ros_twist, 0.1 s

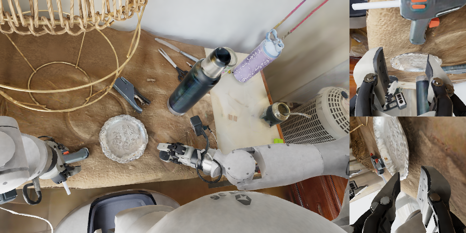R 289 -32 51, 42 69 -59, -25 -53 -81, 22. L 261 232 85, 11 -34 -93, 95 31 0, 49. Camera 148 195 705, 33 -38 -86, -13 -92 36

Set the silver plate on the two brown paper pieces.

right_twist: {linear: {x: 0.007, y: 0.040, z: -0.013}, angular: {x: 0.10, y: 0.09, z: -0.12}}
right_gripper: {position: 0.021}
left_twist: {linear: {x: 0.000, y: 0.000, z: 0.000}, angular: {x: 0.00, y: 0.00, z: 0.00}}
left_gripper: {position: 0.050}
